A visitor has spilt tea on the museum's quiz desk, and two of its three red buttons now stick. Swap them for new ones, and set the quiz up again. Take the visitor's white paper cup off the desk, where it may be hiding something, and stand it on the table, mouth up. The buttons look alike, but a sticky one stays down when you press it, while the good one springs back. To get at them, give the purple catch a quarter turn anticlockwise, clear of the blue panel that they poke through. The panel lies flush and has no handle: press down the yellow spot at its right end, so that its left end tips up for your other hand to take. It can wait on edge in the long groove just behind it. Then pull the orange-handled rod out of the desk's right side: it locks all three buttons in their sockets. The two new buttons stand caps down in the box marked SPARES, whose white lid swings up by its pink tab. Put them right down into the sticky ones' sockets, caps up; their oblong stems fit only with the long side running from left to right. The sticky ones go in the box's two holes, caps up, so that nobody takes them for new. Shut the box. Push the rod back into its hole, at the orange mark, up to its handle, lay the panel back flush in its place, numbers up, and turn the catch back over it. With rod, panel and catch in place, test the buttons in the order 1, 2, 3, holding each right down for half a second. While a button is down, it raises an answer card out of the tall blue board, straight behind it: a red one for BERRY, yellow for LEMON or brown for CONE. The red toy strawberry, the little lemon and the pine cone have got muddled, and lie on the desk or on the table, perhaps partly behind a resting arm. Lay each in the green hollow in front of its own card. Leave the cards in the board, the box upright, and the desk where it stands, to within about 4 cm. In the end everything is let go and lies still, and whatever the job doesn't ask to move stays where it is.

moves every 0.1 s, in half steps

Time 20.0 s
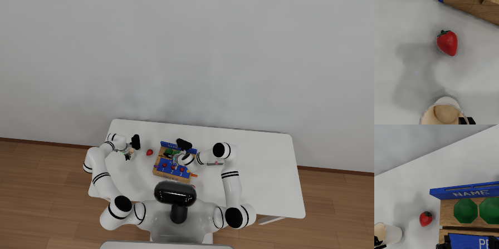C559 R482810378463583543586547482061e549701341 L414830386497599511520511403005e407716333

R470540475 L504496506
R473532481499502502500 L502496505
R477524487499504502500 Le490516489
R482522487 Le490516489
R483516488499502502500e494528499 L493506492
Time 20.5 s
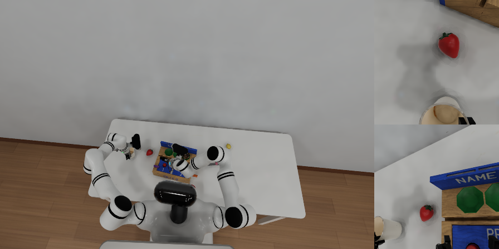C559 R476816375464582544585548480061e544710341 L414830387497599511519512403005e406718332

R486514492e498526499
R492514494499504502500 L504496506
R492512494 L502496505
R489512491 L497500501
R490512493501502503500
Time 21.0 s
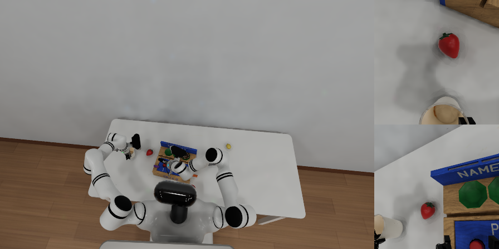C559 R473819373464582545585549479061e543714340 L414830387497599511520512403005e406718332

R494506495
R498504495
hold
R499502497
R499502497
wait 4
L500504500
L500510500
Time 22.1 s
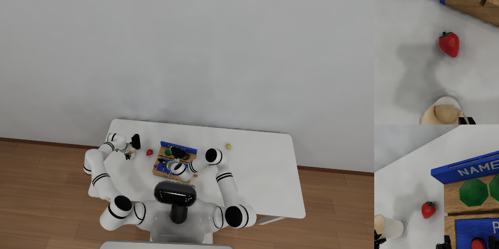C559 R473819373463581545584550479061e543715340 L414830387497599511520512403005e406718332

L502512501
L502514501
L502514501
L501514498
L500508500
